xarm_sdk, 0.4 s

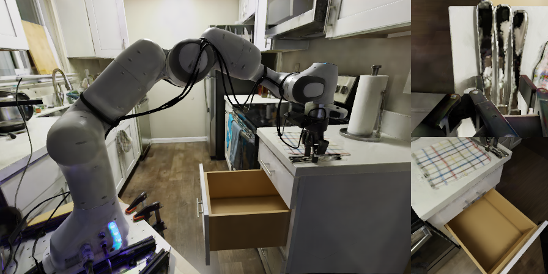R 665 -375 12, 1 -1 -100, 69 72 0, 47. Camera -127 -564 367, 68 65 -35, 69 -73 -2
arm.set_servo_cartesian([665.1, -374.5, 12.1, -180.0, 0.4, 136.3])
arm.set_gripper_position(461)

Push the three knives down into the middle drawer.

arm.set_servo_cartesian([661.8, -366.0, 36.6, -180.0, -0.1, 136.7])
arm.set_gripper_position(76)
